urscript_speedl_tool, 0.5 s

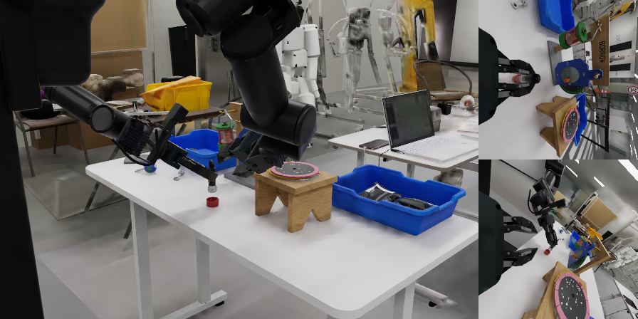R -25 357 1116, -42 45 79, 76 65 4, 41. L -84 448 1300, 72 58 38, 47 0 -88, 20. Camera 540, 0 30 96, 100 1 0

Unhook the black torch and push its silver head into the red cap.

speedl(in_tool([0.000, 0.000, 0.000, 0.00, 0.00, 0.00]), a=5) # right
rq_move(156) # right
speedl(in_tool([-0.017, 0.000, 0.012, 0.00, 0.00, 0.00]), a=5) # left
rq_move(255) # left
